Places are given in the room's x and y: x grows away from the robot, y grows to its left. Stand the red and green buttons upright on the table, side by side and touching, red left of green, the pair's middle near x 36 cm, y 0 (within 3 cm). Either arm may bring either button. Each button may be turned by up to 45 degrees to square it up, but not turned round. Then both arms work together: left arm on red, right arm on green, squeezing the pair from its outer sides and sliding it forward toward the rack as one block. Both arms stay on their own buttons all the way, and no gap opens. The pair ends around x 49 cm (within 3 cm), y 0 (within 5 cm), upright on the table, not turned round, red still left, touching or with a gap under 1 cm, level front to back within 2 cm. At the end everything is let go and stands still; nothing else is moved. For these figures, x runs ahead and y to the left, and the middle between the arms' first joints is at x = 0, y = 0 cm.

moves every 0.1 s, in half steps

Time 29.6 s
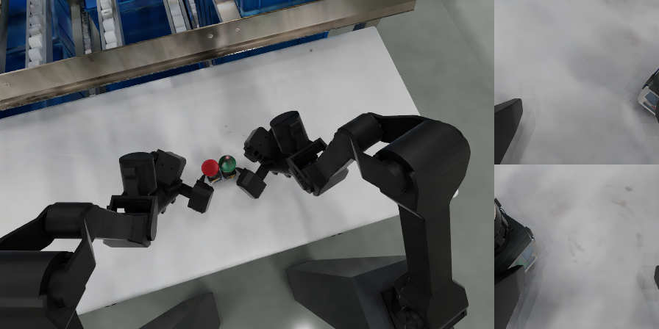C572 R502681314440572535553503585086 L467680306529572563591500458086

R500500500
hold
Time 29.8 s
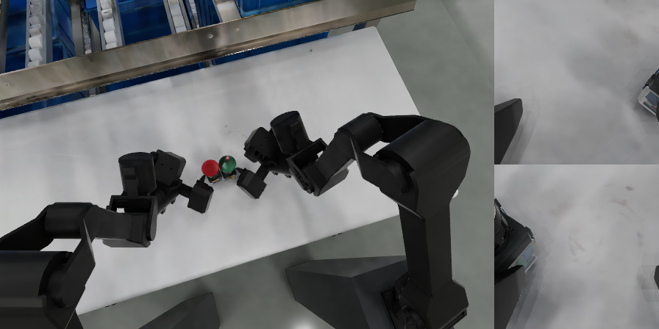C572 R502681314440572535553503585086 L467680306529572562591500458086

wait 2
R496498501 L503502501
R493498503 L505500507
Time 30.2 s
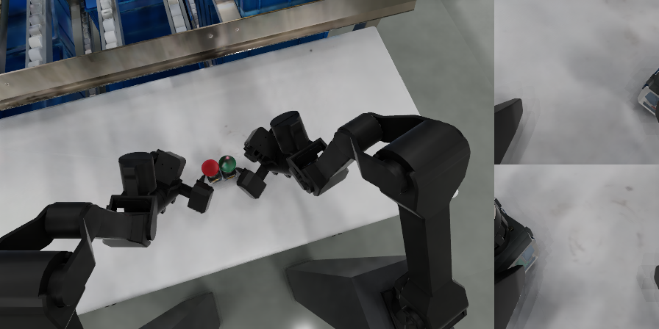C572 R502681314440572535553503585086 L467680306529572563591500458086

R492500512 L501498515
R491500521 L498500522
